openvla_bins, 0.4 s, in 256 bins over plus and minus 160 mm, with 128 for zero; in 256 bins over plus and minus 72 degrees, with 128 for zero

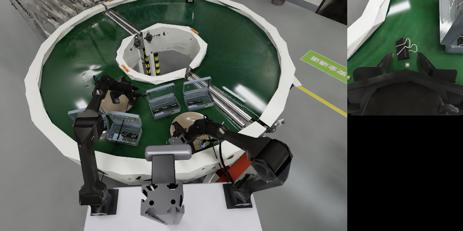R 8 129 865, -47 39 79, 52 85 -10, 38. L -204 -136 1043, 54 9 84, 42 83 -36, 38. Camera 877, -2 -54 -84

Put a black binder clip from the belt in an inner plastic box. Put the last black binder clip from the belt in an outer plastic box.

128 127 127 128 128 128 113 128 128 128 128 128 128 114
